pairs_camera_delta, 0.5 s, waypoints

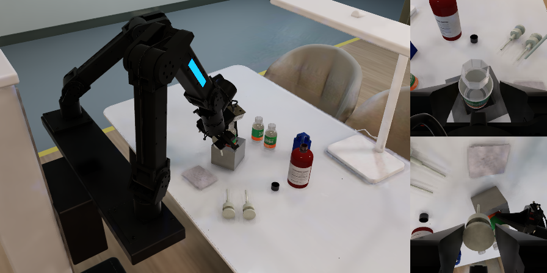R 38 14 1167, 14 46 88, -63 -64 44, 36. L 82 1 1334, 50 86 -11, -75 37 -54, 58. Camera 871, 0 -82 -57

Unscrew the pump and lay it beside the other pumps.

R: position x=-14 y=+105 z=-12 rotation rx=+20.0 ry=-9.9 rz=-31.8 grip=-14 | L: position x=+2 y=-2 z=+0 rotation rx=+0.2 ry=+0.3 rz=-0.6 grip=+1
